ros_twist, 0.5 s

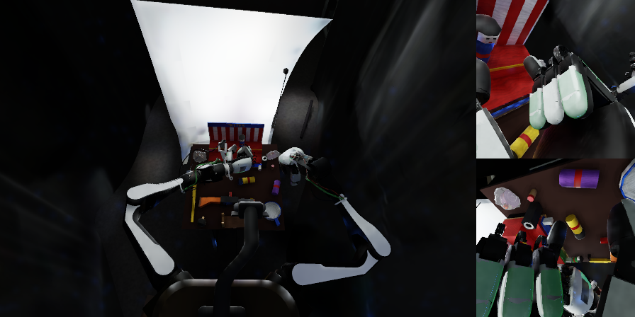R 410 -250 170, -38 43 -82, -90 -37 23, 52, tips 45 109 70, 47 33 76, 21 76 6, 35 74 -11, 48 72 -25. L 568 -41 164, 85 -7 -53, -8 -100 1, 42, tips 31 -104 74, 31 -35 77, 20 -73 13, 36 -71 1, 49 -73 -16. Camera -101 -20 1123, 54 0 -84, 0 -100 1

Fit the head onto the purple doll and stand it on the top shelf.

right_twist: {linear: {x: 0.012, y: 0.015, z: -0.034}, angular: {x: -0.11, y: -0.33, z: 0.06}}
right_gripper: {position: 0.050}
right_thumb: {thumb_x: 0.000, thumb_y: 0.000, thumb_z: 0.000}
right_index: {index_x: 0.000, index_y: 0.000, index_z: 0.000}
right_middle: {middle_x: 0.000, middle_y: 0.000, middle_z: 0.000}
right_ring: {ring_x: 0.000, ring_y: 0.000, ring_z: 0.000}
right_little: {little_x: 0.000, little_y: 0.000, little_z: 0.000}
left_twist: {linear: {x: -0.104, y: 0.056, z: -0.034}, angular: {x: 0.03, y: 0.08, z: -0.10}}
left_gripper: {position: 0.050}
left_thumb: {thumb_x: 0.000, thumb_y: -0.002, thumb_z: 0.000}
left_index: {index_x: 0.000, index_y: 0.002, index_z: 0.000}
left_middle: {middle_x: 0.000, middle_y: 0.000, middle_z: 0.000}
left_ring: {ring_x: 0.000, ring_y: 0.000, ring_z: 0.000}
left_little: {little_x: 0.000, little_y: 0.000, little_z: 0.000}
